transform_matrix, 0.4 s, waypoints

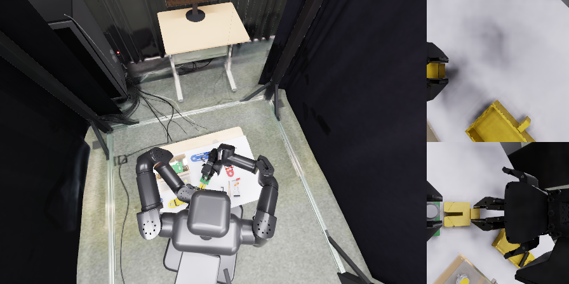R 281 43 99, -61 22 -76, 34 94 0, 21. L 189 81 49, 19 -6 -98, 34 94 1, 19. Camera 66 -6 1294, 38 2 -92, 8 -100 2
right matrix: -0.715 0.344 -0.609 0.281 0.264 0.939 0.221 0.043 0.647 -0.003 -0.762 0.099; gripper: 0.021
left matrix: -0.922 0.336 0.191 0.189 0.331 0.942 -0.059 0.081 -0.200 0.009 -0.980 0.049; gripper: 0.019

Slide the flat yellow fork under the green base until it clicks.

right matrix: -0.715 0.345 -0.608 0.281 0.265 0.939 0.221 0.043 0.647 -0.003 -0.763 0.099; gripper: 0.000
left matrix: -0.920 0.337 0.200 0.187 0.330 0.942 -0.066 0.078 -0.211 0.005 -0.977 0.047; gripper: 0.015
